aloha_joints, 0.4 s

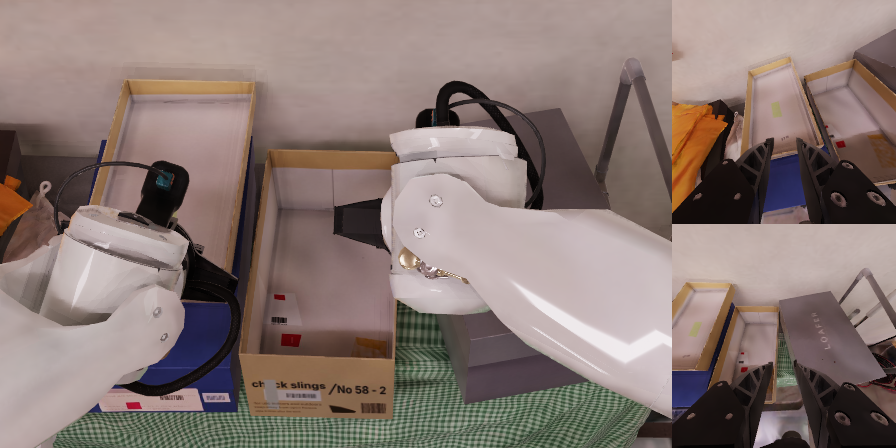R joints 29 -67 -14 -83 167 28 -71, 563 -53 223, 55 -3 -84, -4 -100 1, 30. L joints -37 -49 34 -98 -137 37 45, 579 176 175, 65 2 -76, -23 -94 -23, 26. Camera 90 22 908, 58 0 -82, 0 -100 0
[-0.654, -0.857, 0.600, -1.704, -2.390, 0.652, 0.779, 0.30, 0.512, -1.161, -0.253, -1.443, 2.919, 0.482, -1.240, 0.34]

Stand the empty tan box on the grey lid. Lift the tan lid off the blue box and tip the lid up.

[-0.530, -0.877, 0.604, -1.222, -2.416, 0.832, 0.508, 0.29, 0.382, -1.227, -0.317, -1.473, 2.822, 0.327, -1.174, 0.25]
